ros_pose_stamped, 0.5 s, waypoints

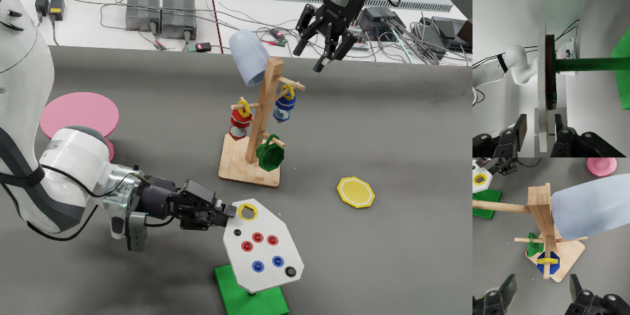R 562 -120 306, -20 35 -92, 90 43 -4, 63. L 258 73 164, -33 -94 0, 0 0 -100, 34. Camera -116 197 787, 63 -19 -75, -13 -98 14
right_pose: {position: {x: 0.5620, y: -0.1202, z: 0.3063}, orientation: {x: -0.524, y: -0.827, z: -0.094, w: 0.183}}
right_gripper: {position: 0.0628}
left_pose: {position: {x: 0.2581, y: 0.0733, z: 0.1639}, orientation: {x: -0.118, y: -0.697, z: 0.697, w: 0.120}}
left_gripper: {position: 0.0341}

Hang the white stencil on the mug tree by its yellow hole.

right_pose: {position: {x: 0.5619, y: -0.1202, z: 0.3062}, orientation: {x: -0.524, y: -0.826, z: -0.094, w: 0.183}}
right_gripper: {position: 0.0629}
left_pose: {position: {x: 0.2568, y: 0.0696, z: 0.1620}, orientation: {x: -0.117, y: -0.694, z: 0.700, w: 0.120}}
left_gripper: {position: 0.0004}
